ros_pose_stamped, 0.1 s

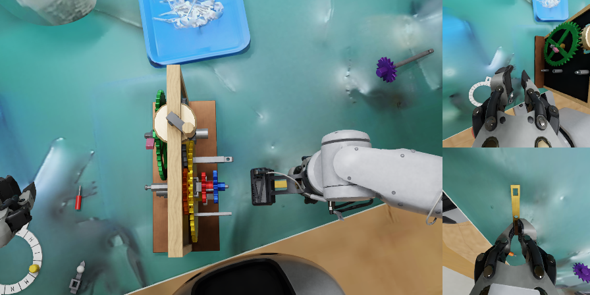R 277 -177 17, 4 12 -99, 97 -25 0, 6. L 383 283 231, 55 -35 -76, -26 -93 25, 15. Camera 233 5 946, 17 -5 -98, -30 -96 0
right_pose: {position: {x: 0.2767, y: -0.1774, z: 0.0173}, orientation: {x: -0.790, y: -0.610, z: -0.053, w: 0.038}}
right_gripper: {position: 0.0060}
left_pose: {position: {x: 0.3828, y: 0.2832, z: 0.2309}, orientation: {x: 0.933, y: -0.085, z: 0.309, w: 0.162}}
left_gripper: {position: 0.0152}

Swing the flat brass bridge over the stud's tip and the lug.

right_pose: {position: {x: 0.2752, y: -0.1772, z: 0.0430}, orientation: {x: -0.792, y: -0.607, z: -0.052, w: 0.047}}
right_gripper: {position: 0.0000}
left_pose: {position: {x: 0.3828, y: 0.2832, z: 0.2310}, orientation: {x: 0.933, y: -0.085, z: 0.310, w: 0.162}}
left_gripper: {position: 0.0154}
